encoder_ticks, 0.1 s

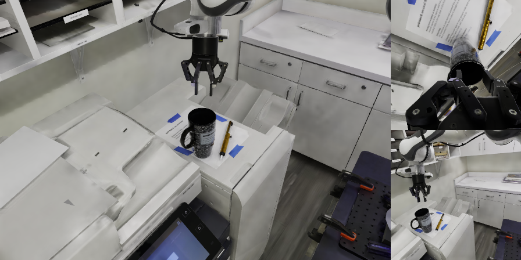R joints -12 28 16 -83 9 102 -114, 651 77 216, -15 27 -95, -92 -40 3, 42. Camera 220 717 744, 44 -60 -66, -82 -58 -2
1910,2364,2234,1100,2153,3204,749,42

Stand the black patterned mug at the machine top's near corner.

1971,2341,2227,1069,2065,3267,835,42
